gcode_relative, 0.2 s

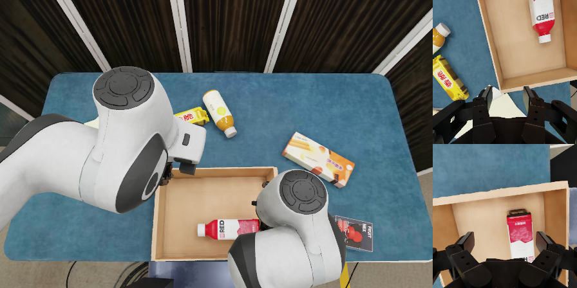R 312 -124 164, 0 0 -100, -100 6 0, 85. L 404 115 287, 1 -1 -100, -99 15 -1, 44. Camera 236 5 867, 36 1 -93, 5 -100 1

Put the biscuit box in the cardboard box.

T1 G91 G1 X11.7 Y-27.4 Z-0.3 A0.0 B-0.1 C-1.9 S85.0
T2 G91 G1 X14.4 Y-25.6 Z-6.6 A-0.1 B-0.1 C-1.4 S43.5
